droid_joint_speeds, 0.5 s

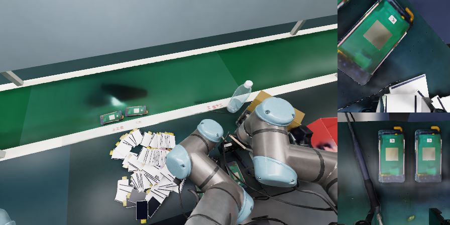R joints 63 -107 138 -121 -90 -25, 338 -271 110, 0 0 -100, 2 100 0, 72. L joints 29 -72 115 -111 -93 -99, 304 -50 24, -23 32 -92, -57 72 39, 58. Camera 224 23 735, 48 -13 -87, -26 -97 0

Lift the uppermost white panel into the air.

[0.00, 0.00, 0.00, 0.00, 0.00, 0.00, 0.19, 0.00, 0.00, 0.00, -0.01, 0.00, 0.00, 0.61]
